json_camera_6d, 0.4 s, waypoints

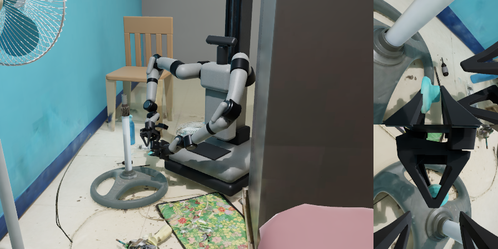R -194 116 1978, 6 90 -43, -54 -33 -77, 55. L -185 152 1959, -83 20 52, 2 -92 39, 17. Camera 1021, 0 -94 -34
{"right": {"position": [-0.194, 0.116, 1.978], "rotation": [0.837, -0.280, -0.470, -0.544, -0.328, -0.773], "gripper": 0.055}, "left": {"position": [-0.185, 0.152, 1.959], "rotation": [-0.560, -0.331, -0.759, 0.022, -0.922, 0.386], "gripper": 0.017}}

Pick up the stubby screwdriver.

{"right": {"position": [-0.193, 0.117, 1.977], "rotation": [0.833, -0.282, -0.476, -0.550, -0.325, -0.770], "gripper": 0.055}, "left": {"position": [-0.185, 0.151, 1.957], "rotation": [-0.565, -0.367, -0.739, 0.064, -0.913, 0.404], "gripper": 0.000}}
